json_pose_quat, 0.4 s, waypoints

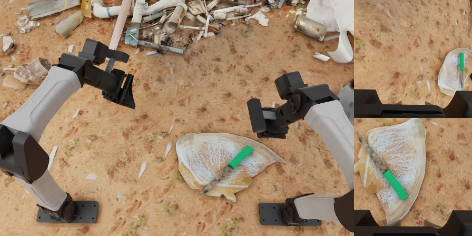R 253 -288 145, -1 39 -92, 99 10 3, 44. L 334 171 162, 10 -59 -80, -50 -73 47, 44. Camera -29 -6 910, 39 1 -92, 1 -100 -1
{"right": {"position": [0.253, -0.288, 0.145], "rotation": [0.134, -0.656, -0.729, -0.144], "gripper": 0.044}, "left": {"position": [0.334, 0.171, 0.162], "rotation": [0.288, 0.920, -0.233, 0.127], "gripper": 0.044}}

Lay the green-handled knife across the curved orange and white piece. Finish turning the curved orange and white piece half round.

{"right": {"position": [0.252, -0.289, 0.144], "rotation": [0.134, -0.657, -0.728, -0.142]}, "left": {"position": [0.335, 0.171, 0.162], "rotation": [0.288, 0.920, -0.234, 0.128]}}
